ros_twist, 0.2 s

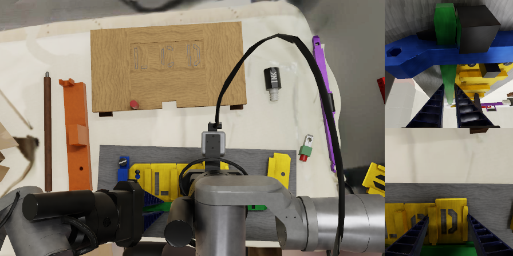R 275 -62 19, 25 -4 -97, 1 -100 4, 67. L 207 52 15, 0 -54 -84, 100 0 0, 19. Camera 304 1 749, 10 -3 -100, 0 -100 3

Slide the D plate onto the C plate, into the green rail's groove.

right_twist: {linear: {x: -0.027, y: -0.002, z: 0.003}, angular: {x: -0.03, y: -0.06, z: -0.01}}
right_gripper: {position: 0.025}
left_twist: {linear: {x: 0.000, y: 0.000, z: 0.000}, angular: {x: 0.00, y: 0.00, z: 0.00}}
left_gripper: {position: 0.000}
